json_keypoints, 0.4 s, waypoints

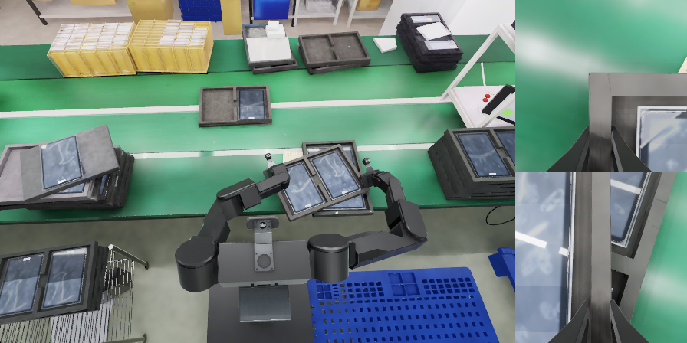R 453 -543 71, 47 17 -87, 33 -94 -1, 17. L 491 -84 65, 32 10 -94, 31 -95 0, 17. Camera -159 34 1309, 48 -3 -88, -5 -100 1
{"right": {"points": [396.5, -563.7, 174.4, 446.9, -525.8, 70.7, 459.0, -560.6, 70.4]}, "left": {"points": [452.4, -96.4, 178.5, 496.3, -101.5, 65.4, 484.8, -66.6, 65.3]}}

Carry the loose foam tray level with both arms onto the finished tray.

{"right": {"points": [399.7, -563.4, 171.3, 453.2, -534.2, 67.4, 459.6, -553.1, 67.3]}, "left": {"points": [455.9, -94.0, 176.2, 503.4, -104.9, 63.4, 486.9, -55.5, 63.8]}}
